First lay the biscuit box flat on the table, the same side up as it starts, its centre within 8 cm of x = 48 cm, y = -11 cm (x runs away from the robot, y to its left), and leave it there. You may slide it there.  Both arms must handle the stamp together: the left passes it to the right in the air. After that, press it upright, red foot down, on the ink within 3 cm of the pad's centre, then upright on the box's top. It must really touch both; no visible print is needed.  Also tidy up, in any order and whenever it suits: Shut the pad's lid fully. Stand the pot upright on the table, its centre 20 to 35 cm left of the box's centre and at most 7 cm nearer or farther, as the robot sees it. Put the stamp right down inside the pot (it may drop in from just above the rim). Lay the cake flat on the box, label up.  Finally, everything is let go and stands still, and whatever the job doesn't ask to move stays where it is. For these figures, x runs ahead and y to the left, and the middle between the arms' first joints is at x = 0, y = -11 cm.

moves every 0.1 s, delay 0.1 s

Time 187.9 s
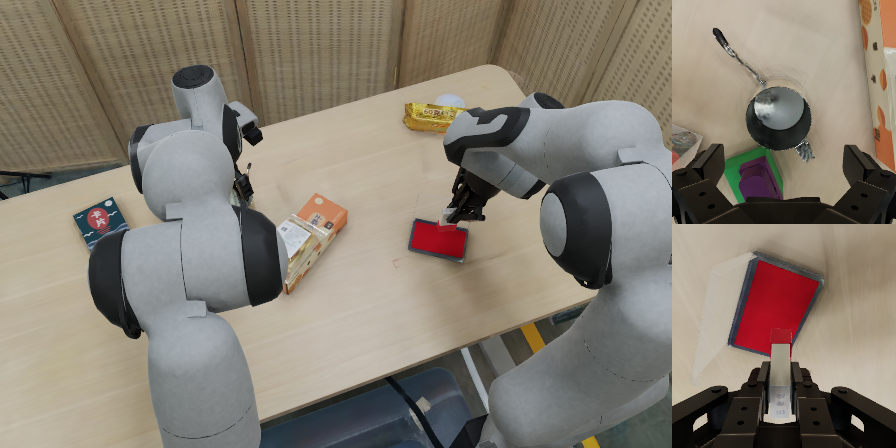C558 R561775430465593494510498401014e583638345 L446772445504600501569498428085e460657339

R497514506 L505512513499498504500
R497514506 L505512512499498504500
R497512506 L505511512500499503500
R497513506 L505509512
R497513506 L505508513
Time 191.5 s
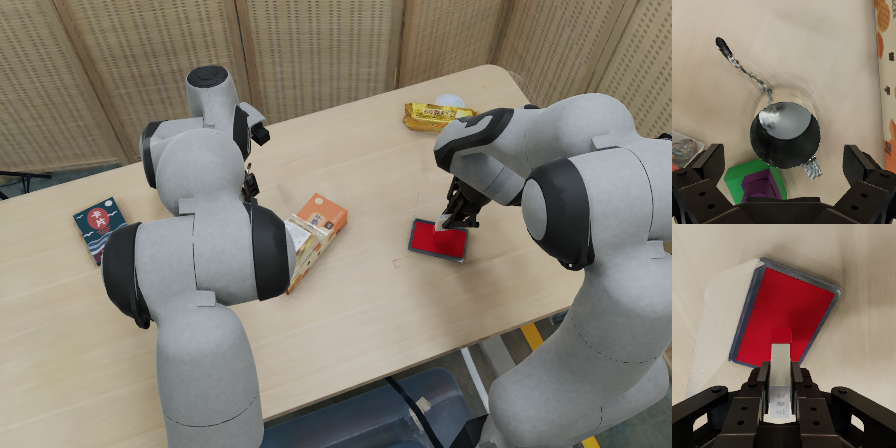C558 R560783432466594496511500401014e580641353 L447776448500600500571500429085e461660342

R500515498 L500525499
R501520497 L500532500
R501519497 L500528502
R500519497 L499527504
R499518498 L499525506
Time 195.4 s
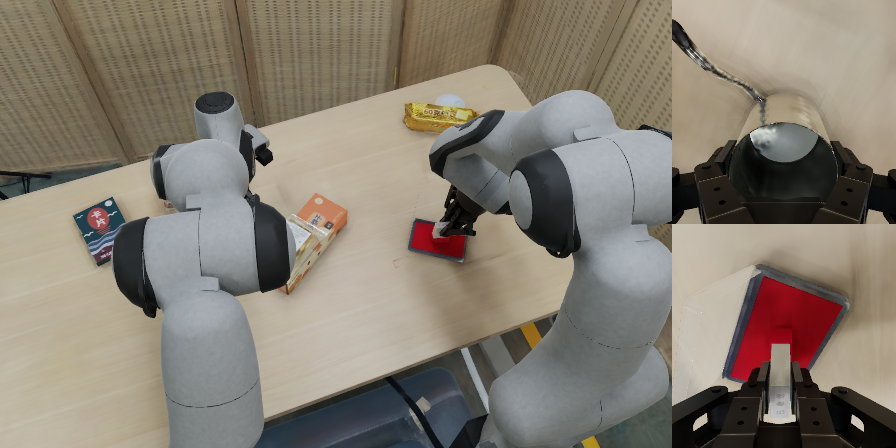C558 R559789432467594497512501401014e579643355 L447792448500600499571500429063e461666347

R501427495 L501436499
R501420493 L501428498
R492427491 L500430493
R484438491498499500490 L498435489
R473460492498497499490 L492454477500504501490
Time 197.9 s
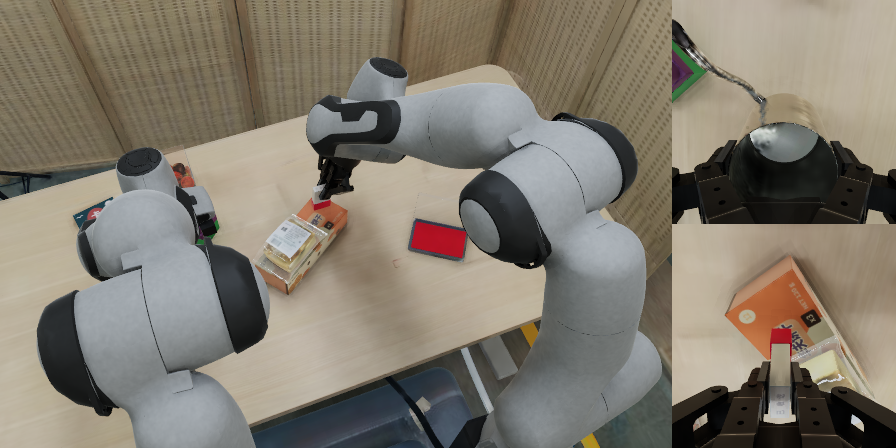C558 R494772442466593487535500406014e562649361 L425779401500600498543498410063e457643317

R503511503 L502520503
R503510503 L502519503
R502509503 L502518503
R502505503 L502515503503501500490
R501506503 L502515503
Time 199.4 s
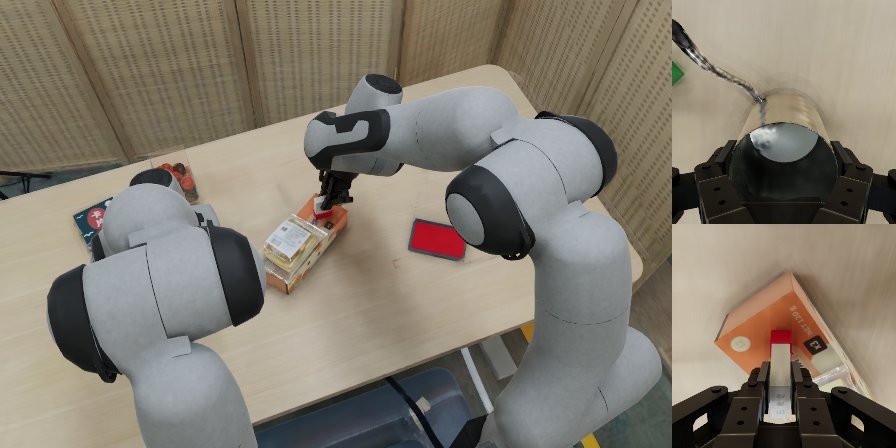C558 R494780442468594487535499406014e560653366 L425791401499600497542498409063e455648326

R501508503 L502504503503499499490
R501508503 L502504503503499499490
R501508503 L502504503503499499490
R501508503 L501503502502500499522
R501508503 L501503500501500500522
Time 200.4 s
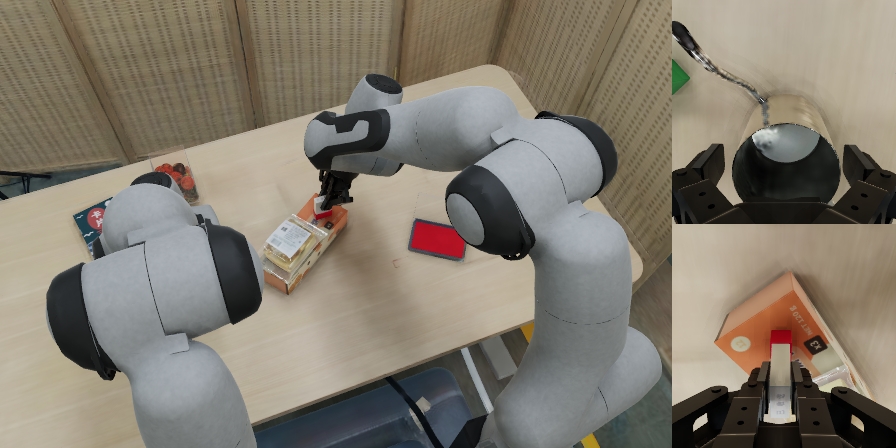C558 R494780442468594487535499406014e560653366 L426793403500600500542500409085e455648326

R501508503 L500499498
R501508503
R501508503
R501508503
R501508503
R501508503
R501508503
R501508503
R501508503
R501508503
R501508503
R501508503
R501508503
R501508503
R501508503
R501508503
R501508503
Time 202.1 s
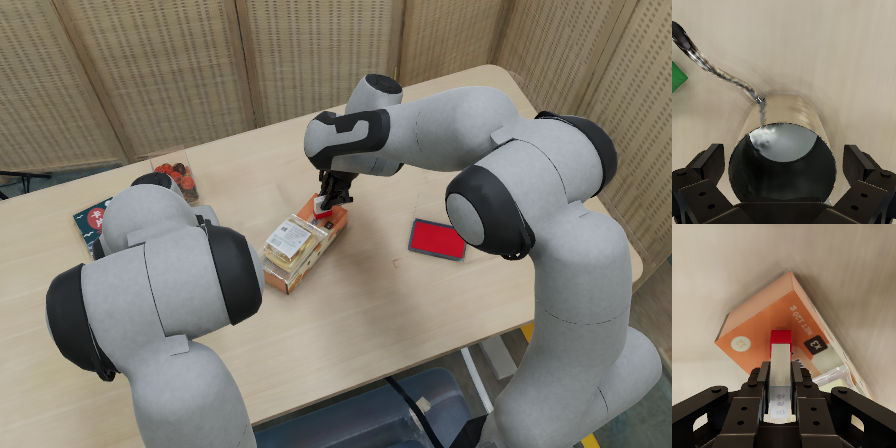C558 R494780442468594487535499406014e560653366 L426792402500600500542500409085e455647325

R501508503
R501498503 L500484500
R501489503 L500468500
R501470503 L499451499
R502452502 L498438498
R501437498 L490439493
R501427494 L483446489
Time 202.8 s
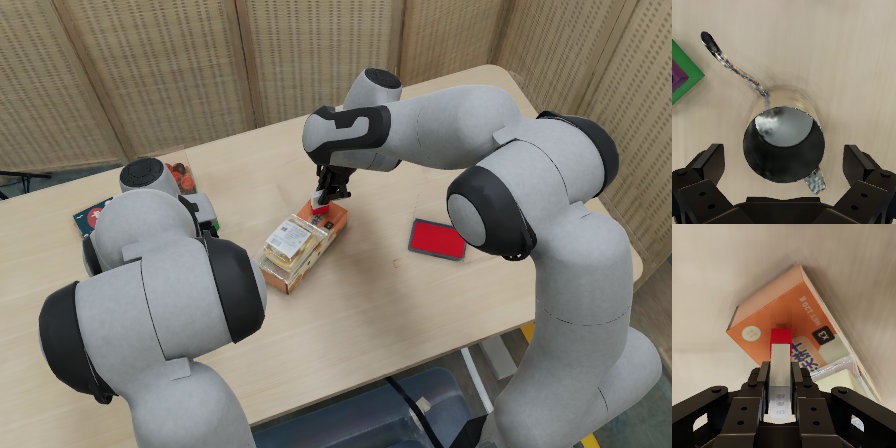C558 R492774444466593488535501406014e561651364 L425777402501600501542500409085e456643317

R494437486500497497490 L473462482
R487451480500494496490 L465476477
R478471474500491495490 L461486474
R471486471499490495490 L459491473
R468493471499490495490 L459492473
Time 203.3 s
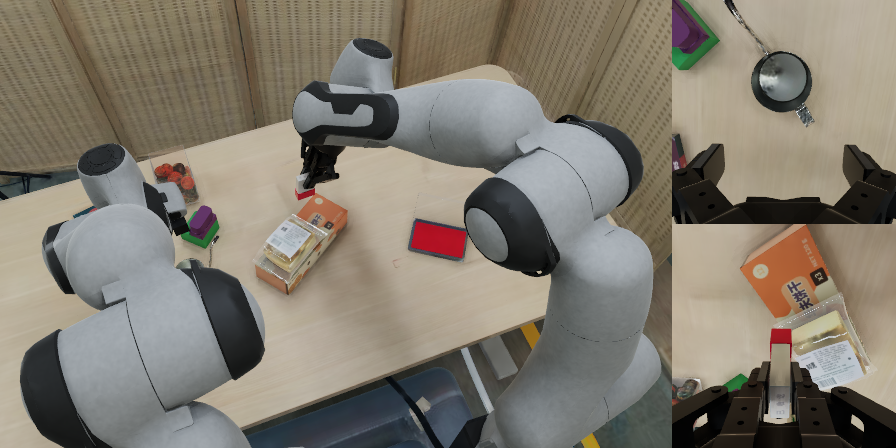C558 R481757437466593485545502411014e562647357 L411765394501600501543501410085e457639305

R468496474499490495490 L460490474
R468497478500490495490 L461489475
R467497480500491495490 L461487475
R467497481500491495490 L463487477
R466497481500491495490 L465488478
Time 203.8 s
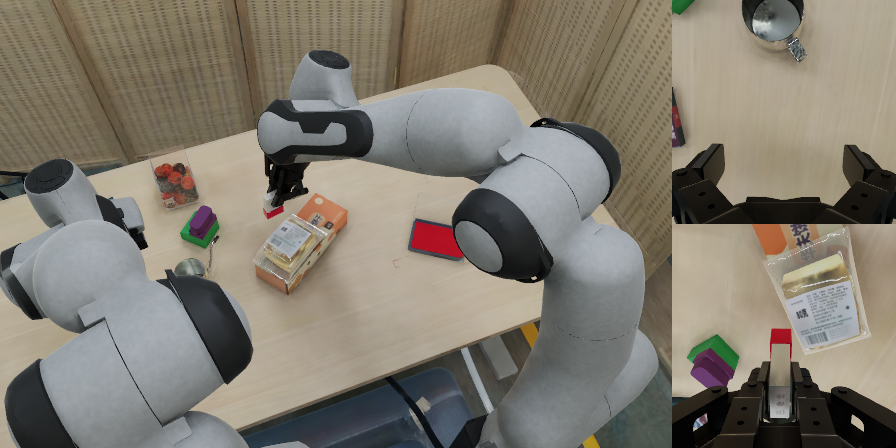C558 R467757427468593481556502417014e557649357 L398762385501600501543501410085e455638301

R466497481500490495490 L469489482
R466497481500490495490 L472490485
R466497482501490495490 L476491489
R466496483501491495490 L478492492
R466496483501491495490 L480492494
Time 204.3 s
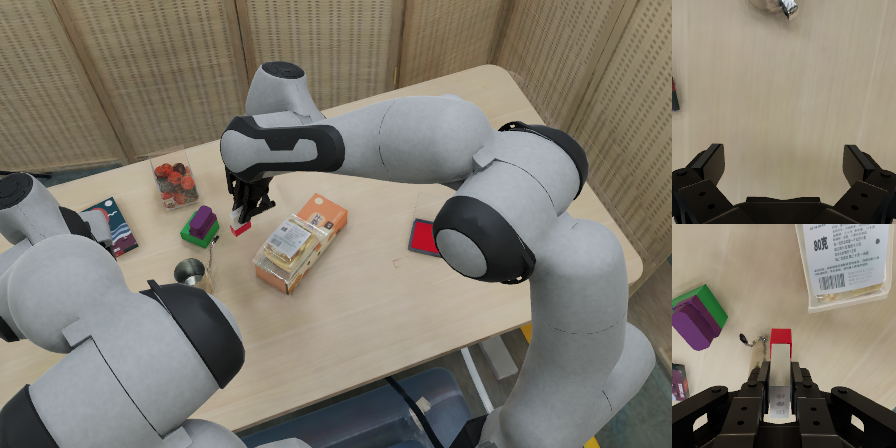C558 R451757417471593476567502426014e551653358 L389759378501600502543501410085e454637298

R465496483501491495490 L482493495
R465496484501490495490 L484493496
R466497484501491495490 L485494497
R468498486502491495490 L486494498
R471498489502492495490 L487495498
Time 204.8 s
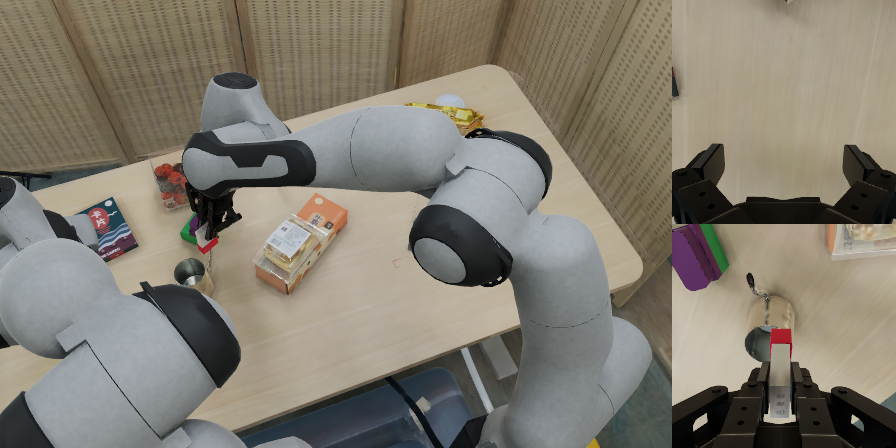C558 R436757408474592472577502436014e544658360 L385758376501600502543501410085e454637298

R477502492502493495490 L489495499
R481506495502494495490 L491496500
R490505500502496495490 L492496501
R495507502502498495490 L493497502
R499508504502499495490 L493497502
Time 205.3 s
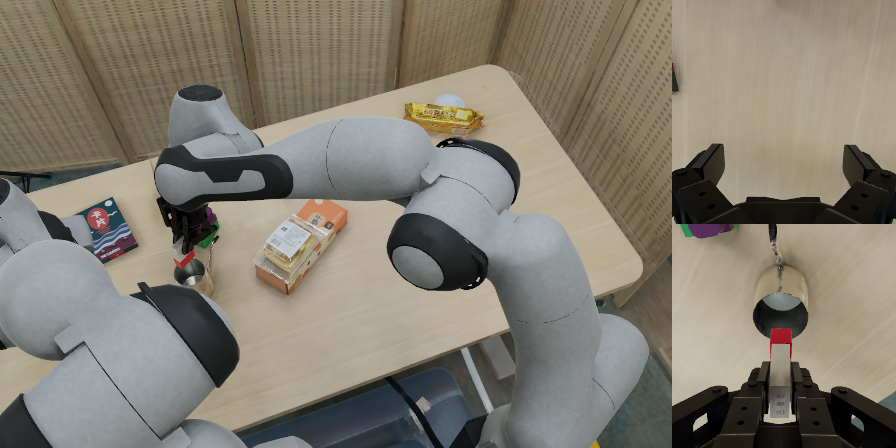C558 R427761403477592470582501442014e538664362 L384758375501600502542501409085e453637298

R502505505503500495490 L494497502
R503505505503500496490 L495499502
R503504505503500496490 L497502502
R503502505503500496490 L498503501
R503503506504500497490 L499504501
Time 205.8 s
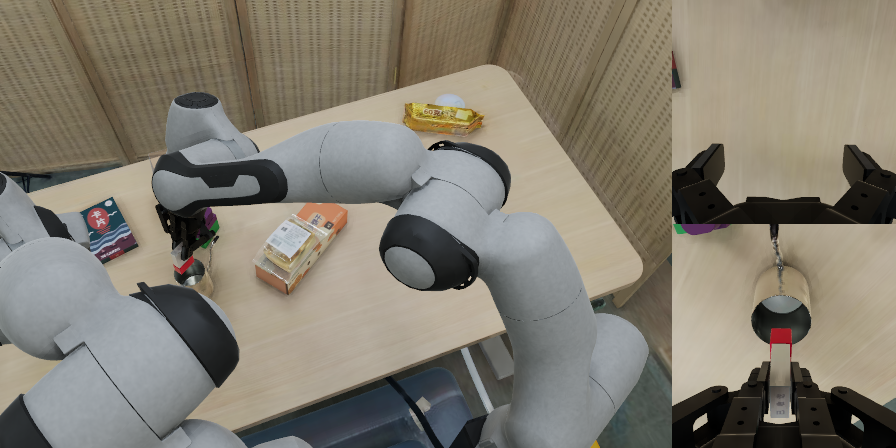C558 R426765403478592468582500443014e536666363 L382756375500600501542501409085e453637298

R503503506504501497490 L499504501
R503502507504501497490 L499503502
R503502506504500497490 L499502502
R503502506504500497490 L499501502
R503500506504500497490
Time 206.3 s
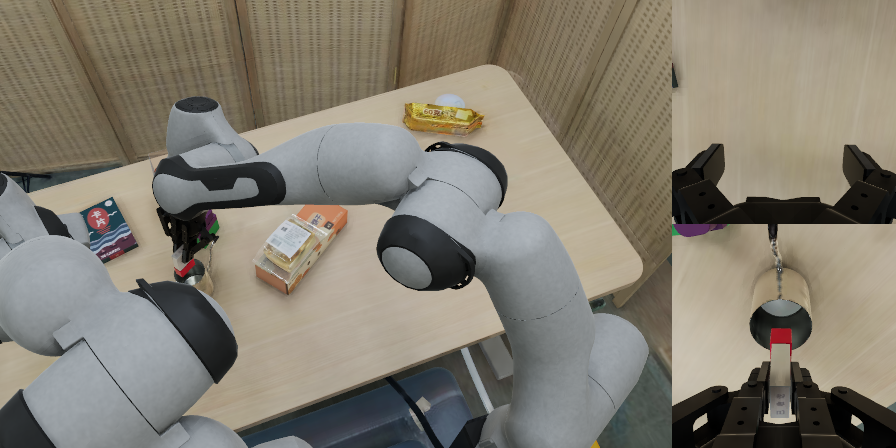C558 R426768402479592468582499443014e535667363 L382757376500600500542500409085e453638299

R503498507504500497490
R503497507504500497490
R503496507504500497490
R503495507504500497490
R503495507504500497490
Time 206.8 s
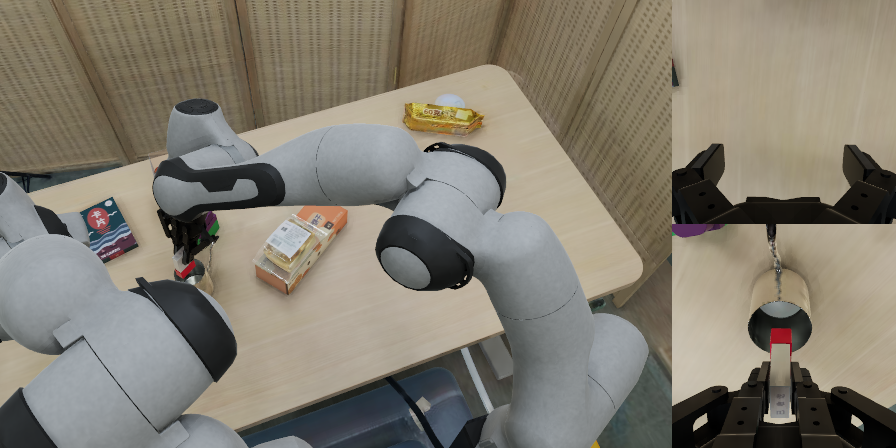C558 R426768403479593469582499443014e535668363 L382757376500600500542500409085e453638299

R502495505503501498490
R502496503
R502498500
R503499499
R503499499
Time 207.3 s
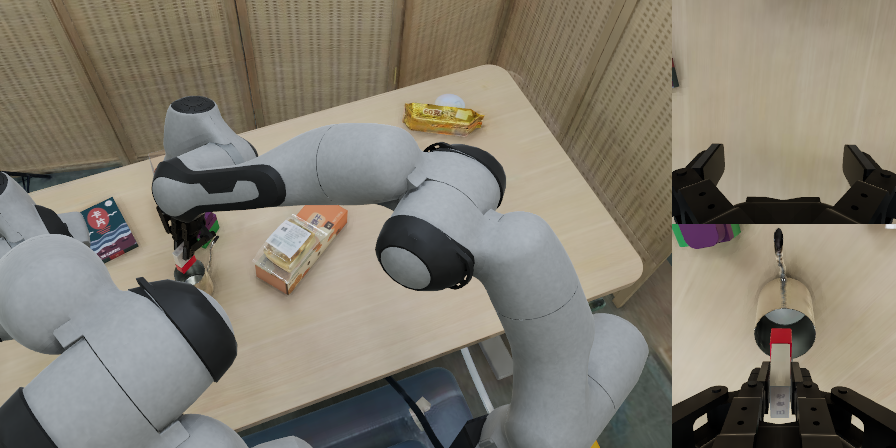C558 R426767404480594472582500442014e535668363 L382757376500600500542500409085e453638299

R503499499
R503499499
R503499499
R503499499
R503499499
R503499499
R503499499
R503499499
R502499499
R502499499
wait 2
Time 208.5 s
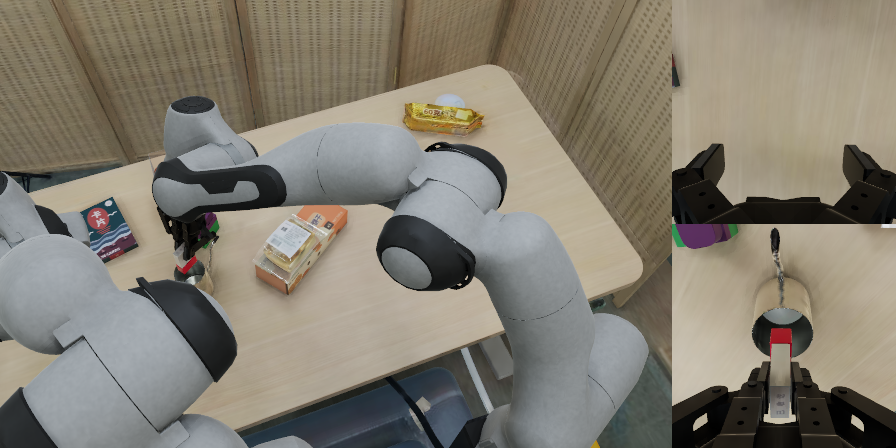C558 R427767404481594471582499442014e535667363 L382757376500600500542500409085e453638299

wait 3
R499502500
R499503499
R498508499
R497513499
R496516499
R494519501
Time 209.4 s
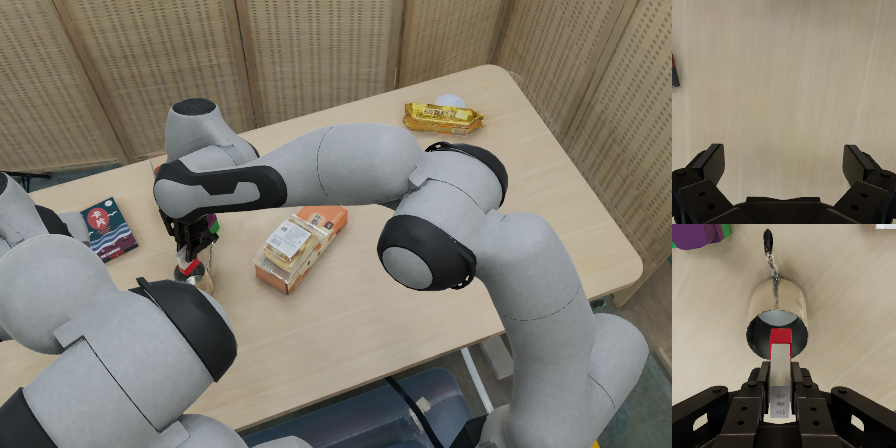C558 R428769403482594471582498443014e535667363 L382757376500600500542500409085e453638299

R492522502
R491524504
R490520504
R490519504
R490517504
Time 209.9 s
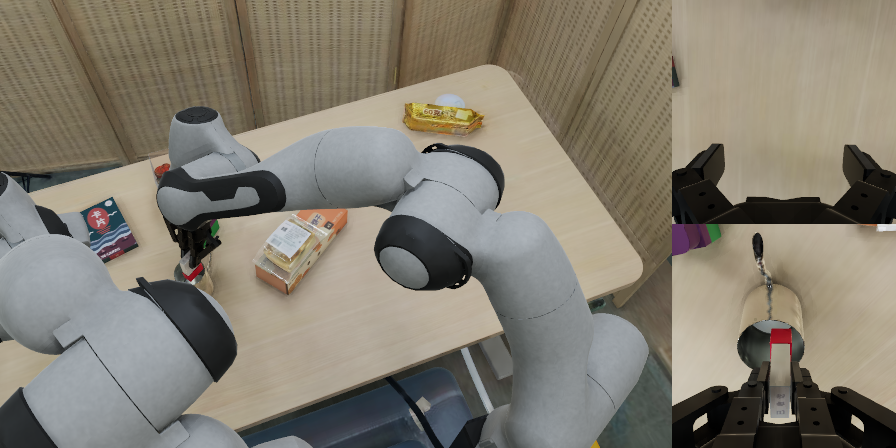C558 R429774403482594470581497442014e535669364 L382757376500600500542500409085e453638299

R490515504502499502490
R491515503502499502490
R491516503502499502490
R491514503502499502490
R491515503502499502490
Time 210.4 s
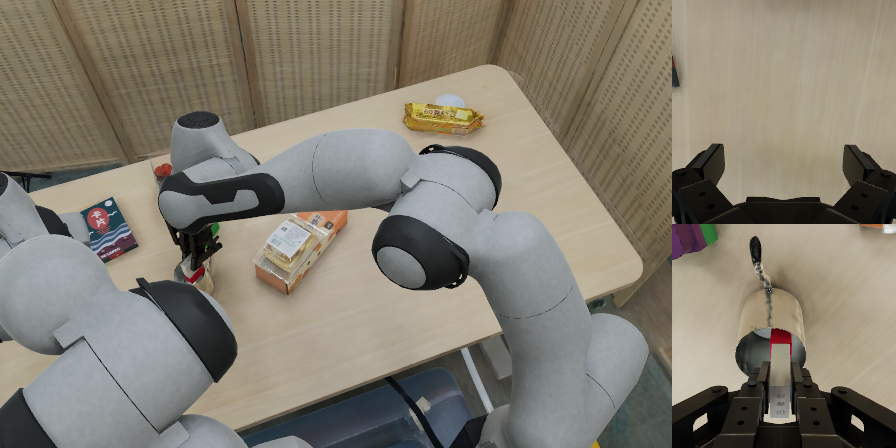C558 R429776403482594470581497441014e534670364 L382757376500600500542500409085e453638299

R491515503502498502490
R491513503502498502490
R491511503502498502490
R490510503502498503490
R490509503502498503490
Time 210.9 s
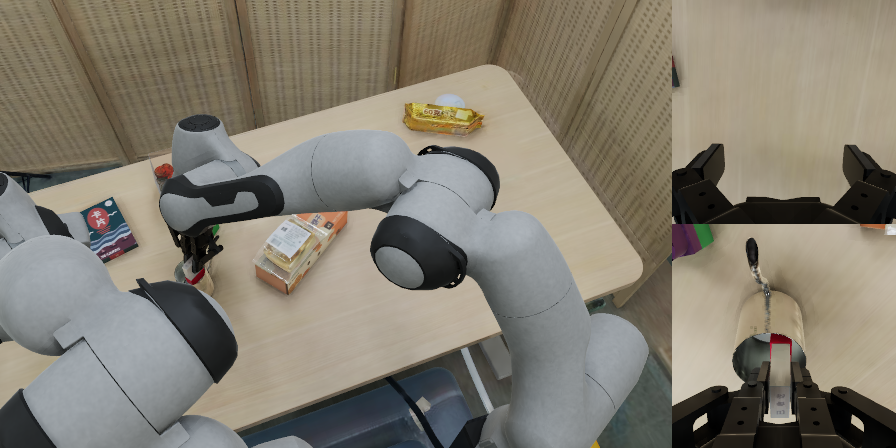C558 R429778403482594470581497441014e534671365 L382757376500600500542500409085e453638299

R491508503502499502490
R493506502
R495502502
R497499503
R498498503
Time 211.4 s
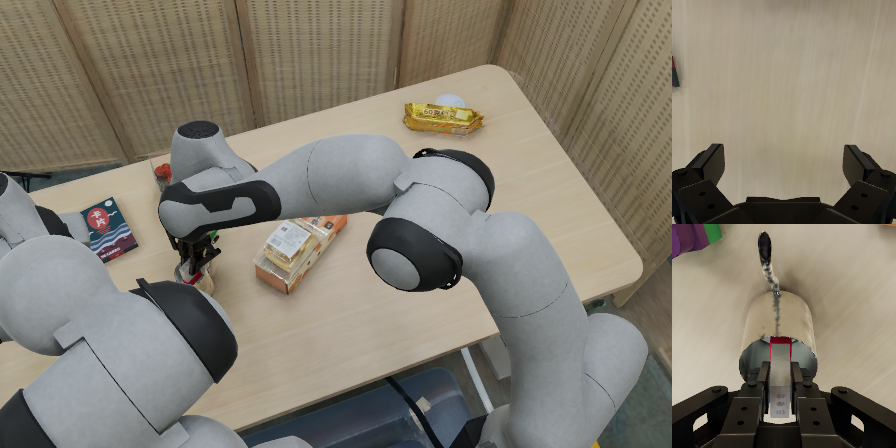C558 R427781403481594472582499442014e533672365 L382757376500600500542500409085e453638299

R500498502
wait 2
R502500499
R502500499
R502500499
R502500499
R501500499
R501500498
hold
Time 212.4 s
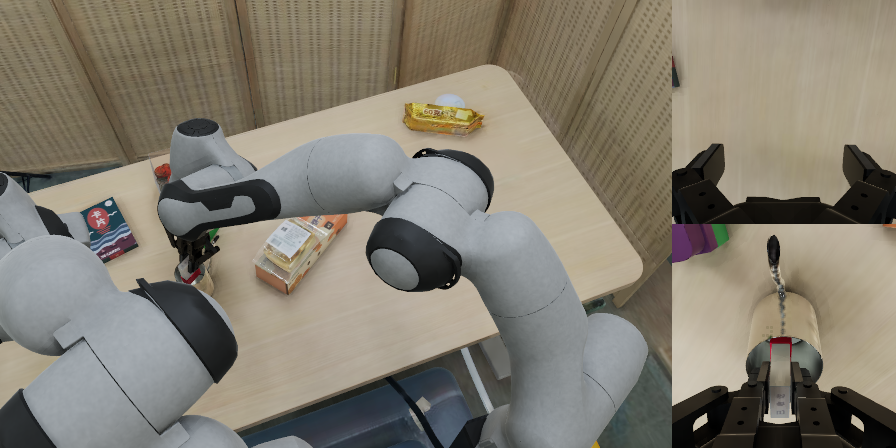C558 R426780404481594472582500442014e532672365 L382757376500600500542500409085e453638299

hold
hold
R501499500500500500523
R501499500500500500523
R501499500500500500523
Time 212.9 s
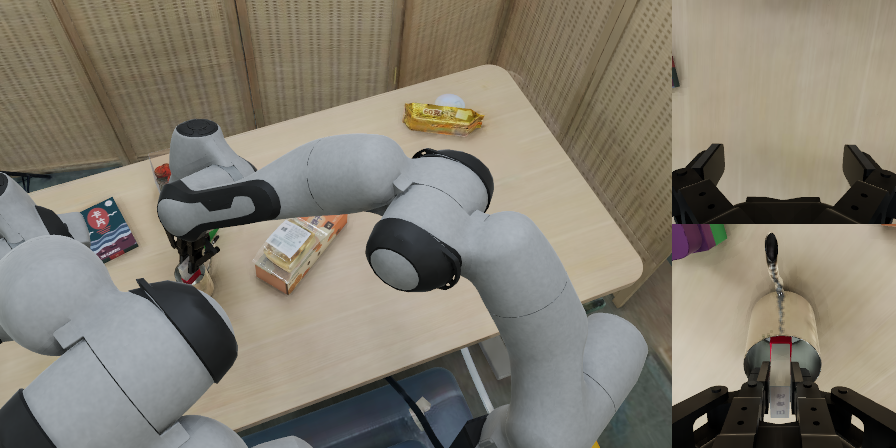C558 R426780403481594472582499442021e532672365 L382757376500600500542500409085e453638299

R501499500500500500515
hold
hold
hold
hold
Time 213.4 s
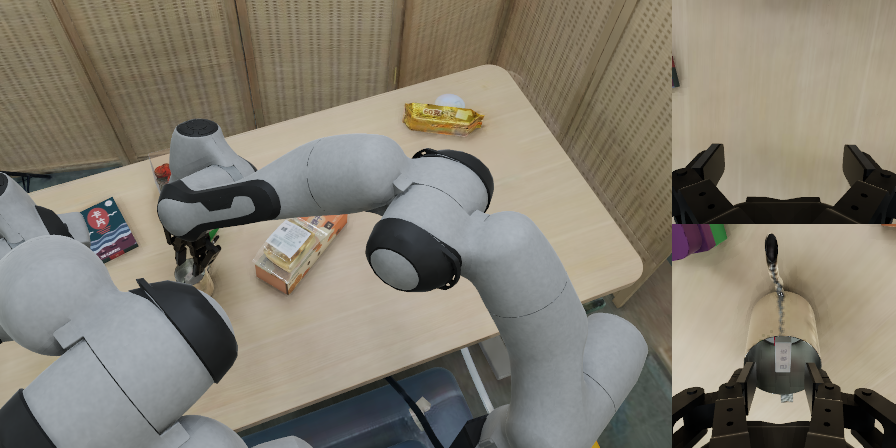C558 R426780403481594472582499442036e533671365 L382757376500600500542500409085e453638299

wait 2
R501485500
R501471500
R508459503500501500464
R516452507500503499464
R529462512500508498464
R540476514500512497478
R549491514500514496493
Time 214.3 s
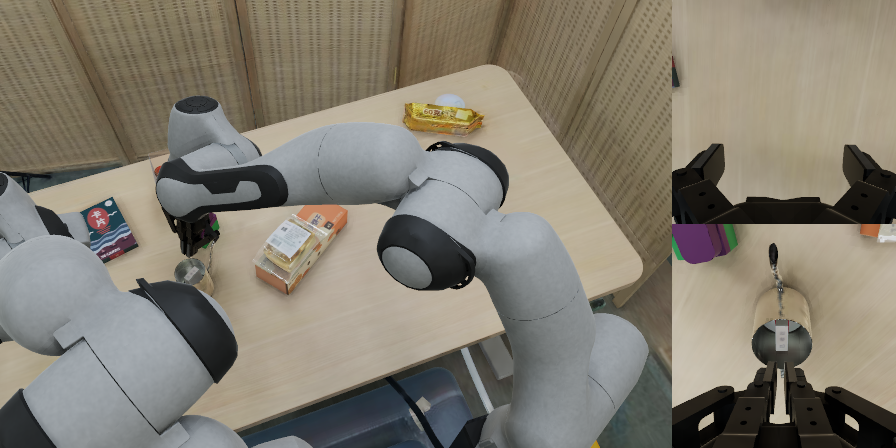C558 R433766409481595474579499439001e538665363 L382757376500600500542500409085e453638299

R552499512500514496500
R550502511501515497500
R548501511501515498500
R546500510501515499499
R546498511501515499499
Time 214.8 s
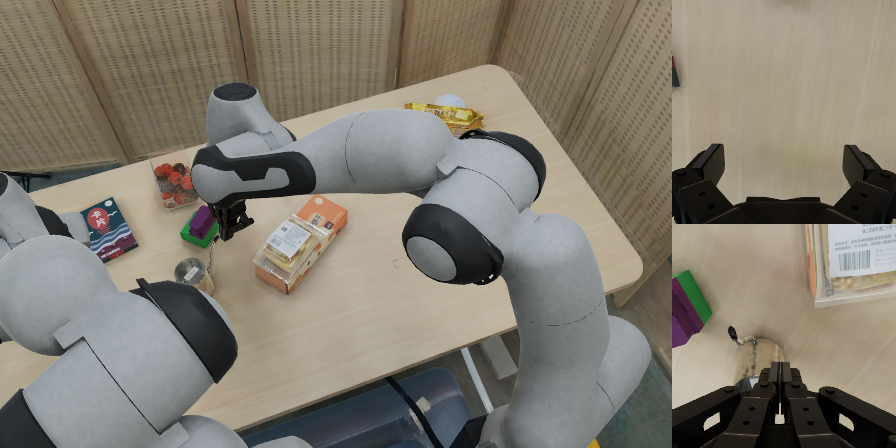C558 R452767416484596478569495428001e546657361 L382757376500600500542500409085e453638299

R545498511501516499499
R545498511501516499499
R544498511501516499499
R544498511501515500499
R544498511501515500499
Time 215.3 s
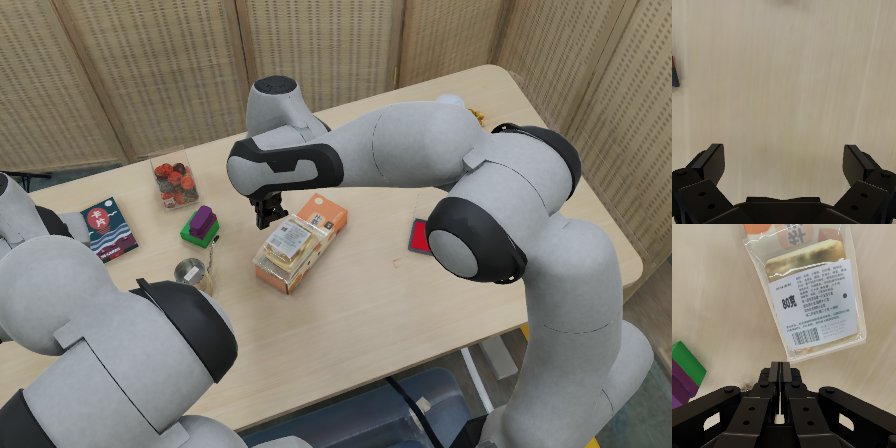C558 R467767422486597482558493419001e552652358 L382757376500600500542500409085e453638299

R544498512501516500499
R544499512502516499499
R543499512502516499499
R543499512502515499499
R543499513502515499499
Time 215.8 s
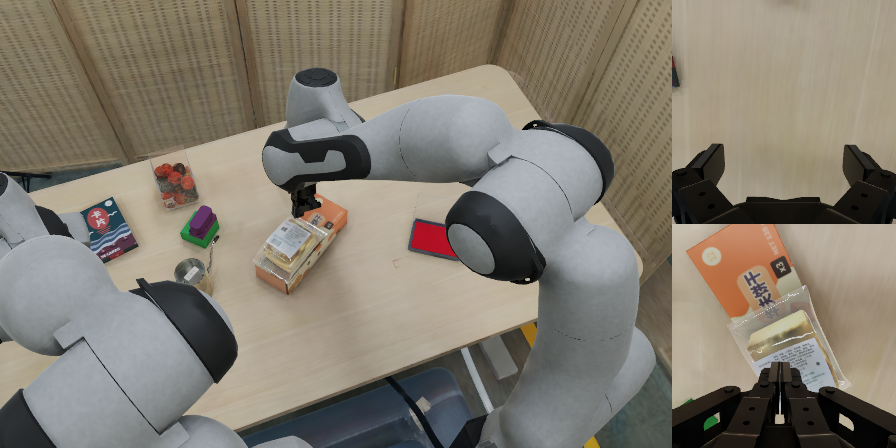C558 R485768429487598485544493410001e558648356 L382757376500600500542500409085e453638299

R544499513503515499499
R544499514503515498499
R545499514503514498499
R545499514503514497499
R545500515503514497499
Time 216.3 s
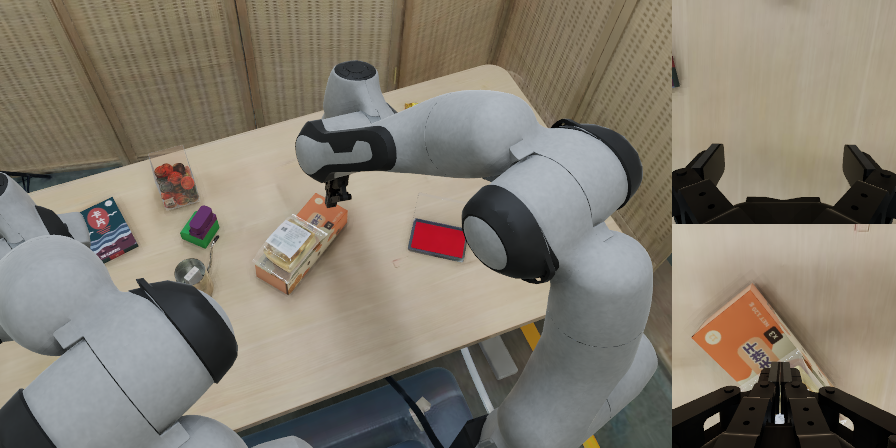C558 R501768435488599488529492405001e563646355 L382757376500600500542500409085e453638299

R544501515503514497499
R544502515504514497499
R544503516504514497499
R544504515504514497499
R544504515503514497499
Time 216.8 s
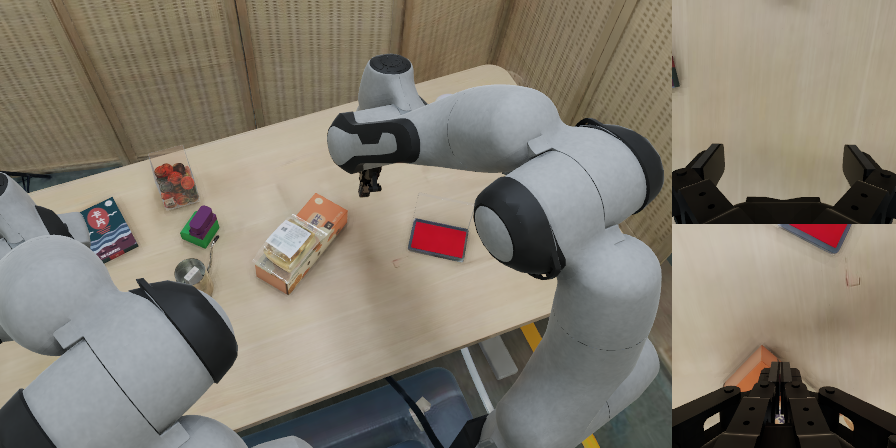C558 R519769442491599492513493401001e567645355 L382757376500600500542500409085e453638299

R544505515503514497499
R544505516504514497499
R543507516504514497499
R542508516504514497499
R540509515503513497499
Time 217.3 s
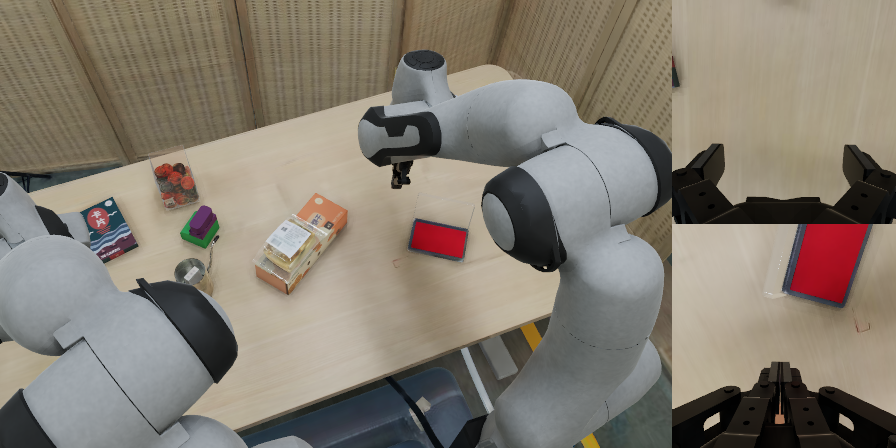C558 R536771449495600495497495400001e570645357 L382757376500600500542500409085e453638299

R537511516503512497499
R525509512503509498499
R520511512503508498499
R518512511503508498499
R513511510503506498499
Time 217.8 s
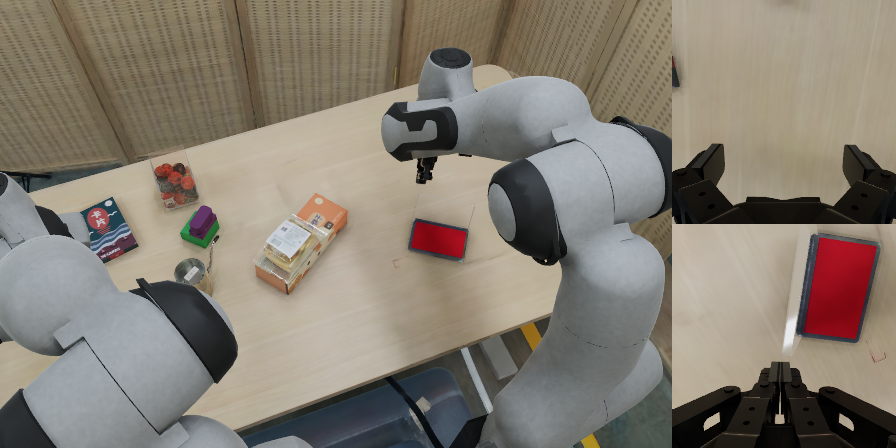C558 R547773453497600497487496401001e572645358 L382757376500600500542500409085e453638299

R514511510502506498499
R514511510502506498499
R511509509502505499499
R510509510503505499499
R509509510503505499499
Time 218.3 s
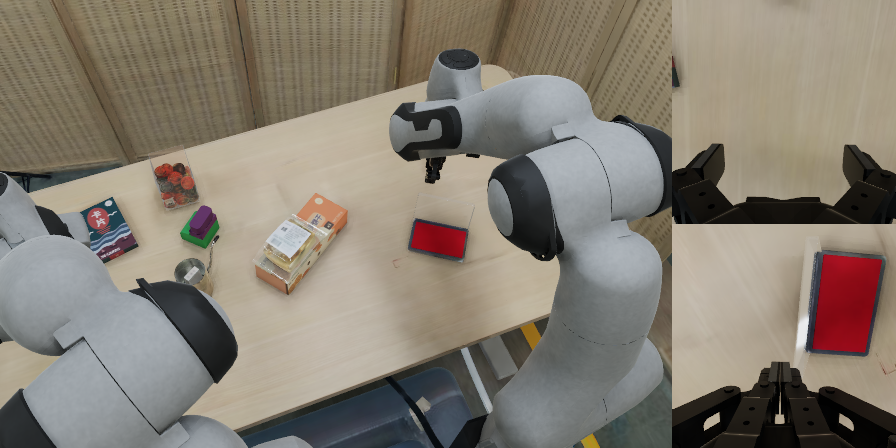C558 R553774454498600497482497402001e572645359 L382757376500600500542500409085e453638299

R508508509502505499499
R508509509502504498499
R509508509502504498499
R506508509502504499499
R506507509502504499499
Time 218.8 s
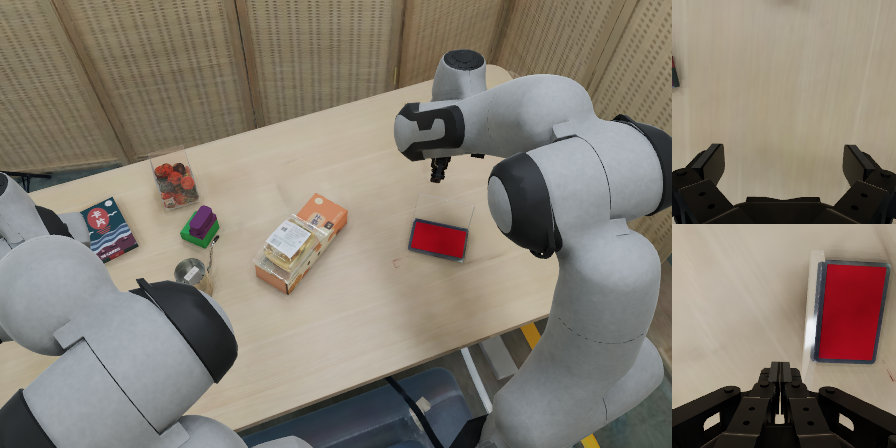C558 R555775455499600498479497402001e572646360 L382757376500600500542500409085e453638299

R505507510502504499499
R504507509502503499499
R502506509502503499499
R501506509502502499499
R501506509502502499499
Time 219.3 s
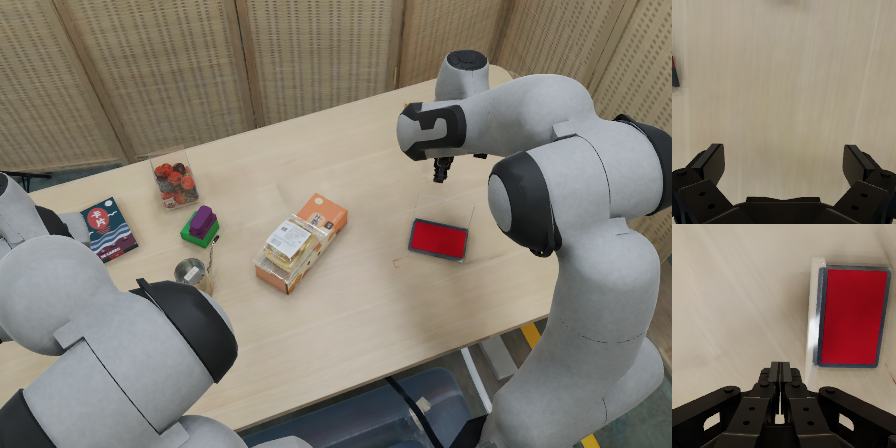C558 R556776455499600497478497402001e572646361 L382757376500600500542500409085e453638299

R501506509502502499499
R500506508
R500504505
R499502503
hold
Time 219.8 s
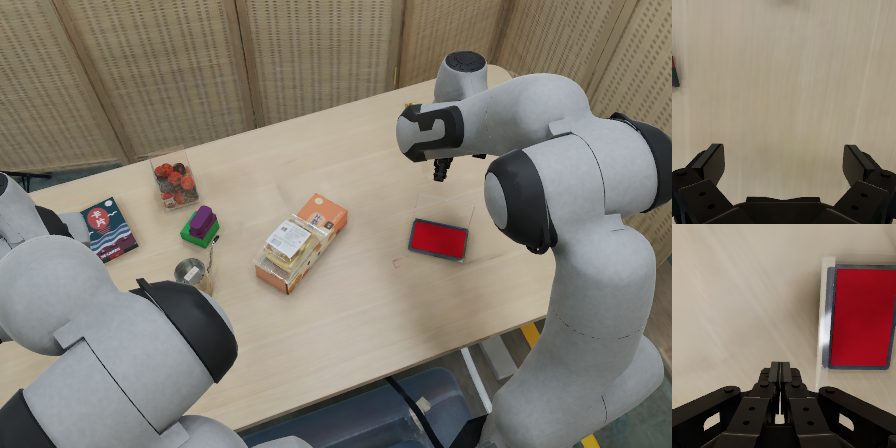C558 R557777457500600499476499403001e571647362 L382757376500600500542500409085e453638299

R499498500
R499498499
R500498498
R500499498
R500499498
R500499498
R500499498
R500499498
R500499498
R500499498
R500499498
R500499498
R500499498
R500499498
R500499498
R500499498
R504509498
R507520498
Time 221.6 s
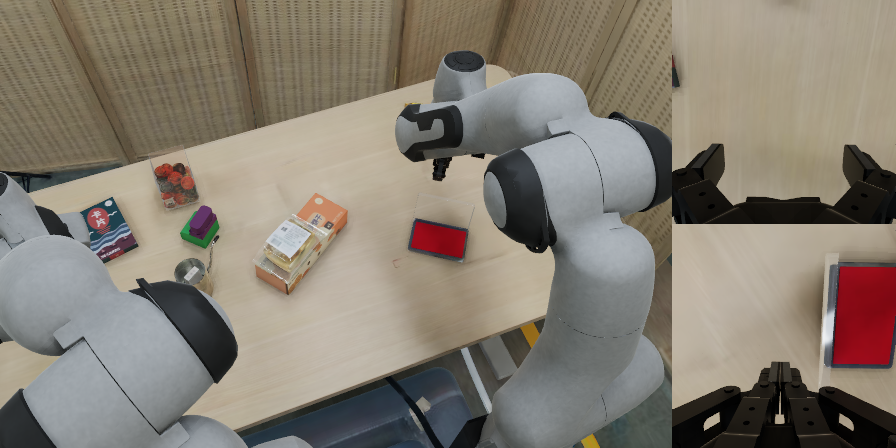C558 R557778457500600499476499403001e571647363 L382757376500600500542500409085e453638299

R509529494
R509536491
R503529481
R497520473
R491510467
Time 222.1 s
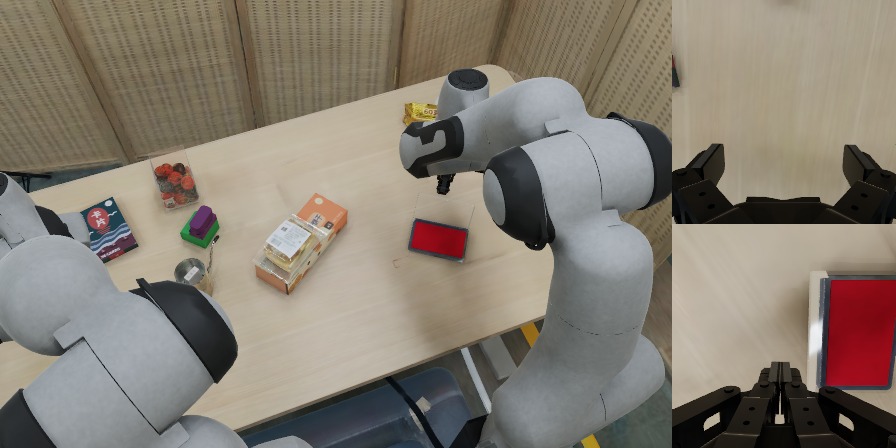C558 R559786451501600499475499403001e572647363 L382757376500600500542500409085e453638299

R489503463
R488501461
R488502460
R490507465
R493510470
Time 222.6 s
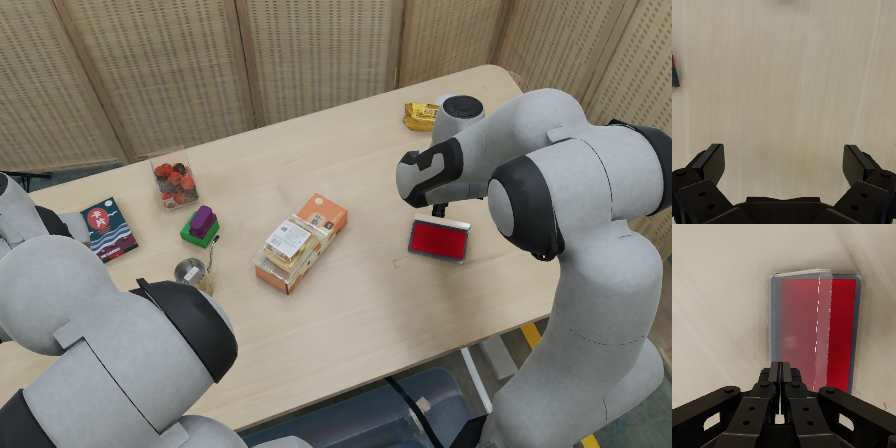C558 R555789438500600498476498403001e572645359 L382757376500600500542500409085e453638299

R496509481
R497510487
R498510491
R498508495
R497510497
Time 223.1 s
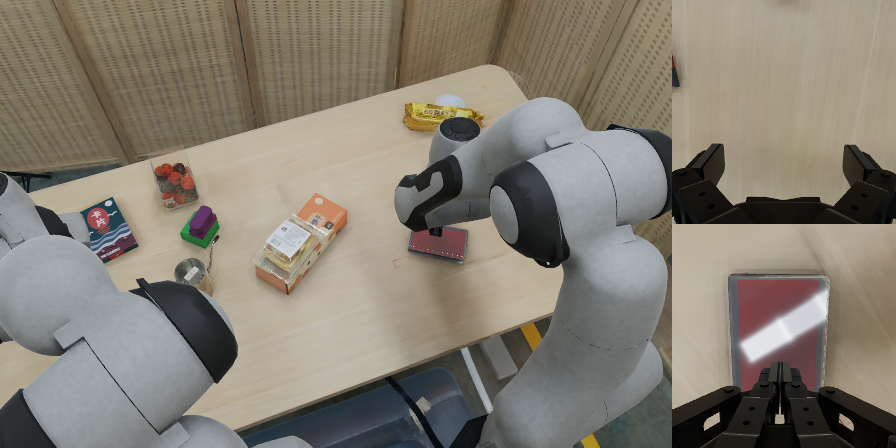C558 R554793431500600498477499403001e572644357 L382757376500600500542500409085e453638299

R497511499
R497512501
R498514502
R498516503
R499515504
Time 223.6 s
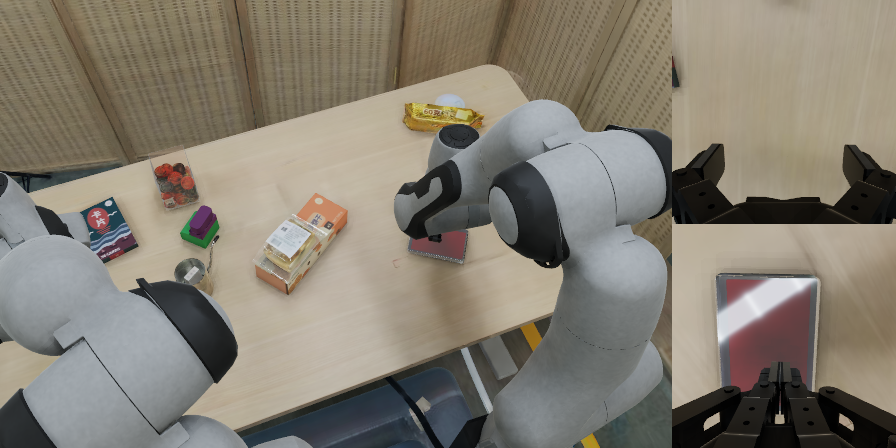C558 R554794429500600499478499403001e571644357 L382757376500600500542500409085e453638299

R499515505
R499515506
R499513506
R499512506
R499510506
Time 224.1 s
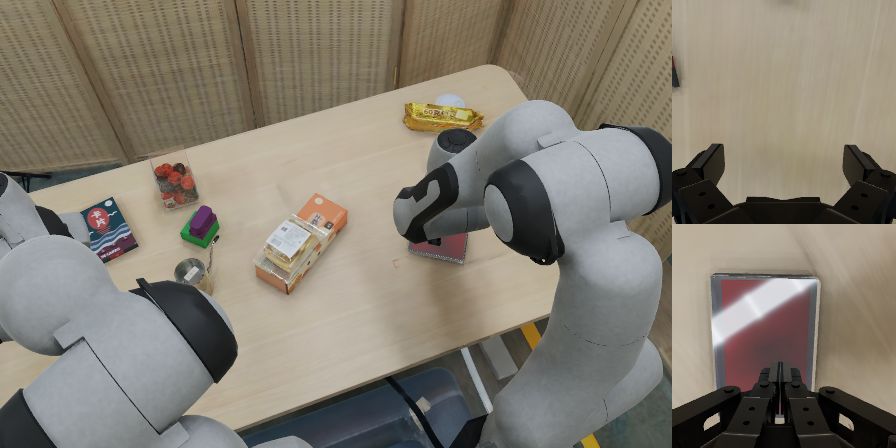C558 R554796429501600499478499402001e570645359 L382757376500600500542500409085e453638299

R498509507
R498509507
R498509507
R499508506
R499506506
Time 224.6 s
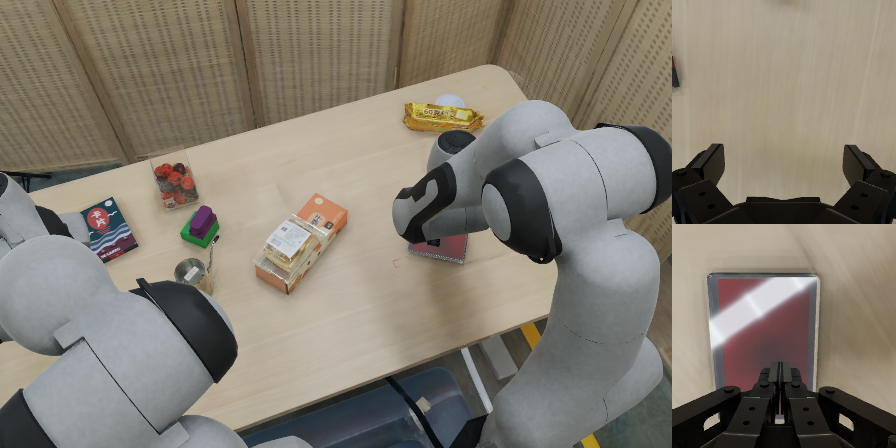C558 R554798429500600499475499403001e570646360 L382757376500600500542500409085e453638299

R499504505
R499501503
hold
hold
hold
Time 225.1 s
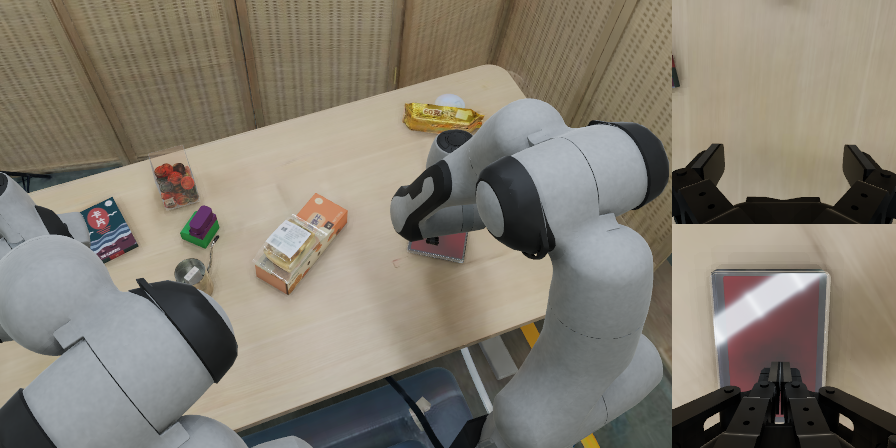C558 R554799431500600499476499403001e569647361 L382757376500600500542500409085e453638299

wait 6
R501499499
R501485499
R502471499
R501452499500499500540
R501436498500499500540
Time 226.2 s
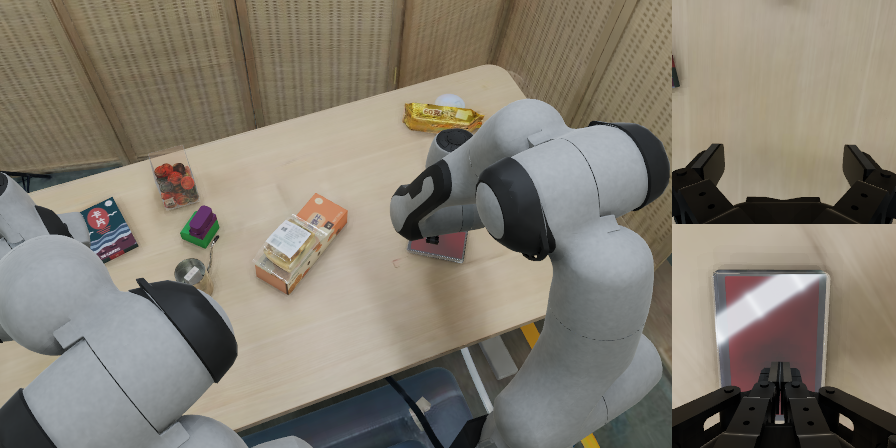C558 R553796431500600499477499403001e570645358 L382757376500600500542500409085e453638299

R501425498501500500540
R502422497501501500540
R504429495501501499540
R505438494501501499540
R506459495501502498538
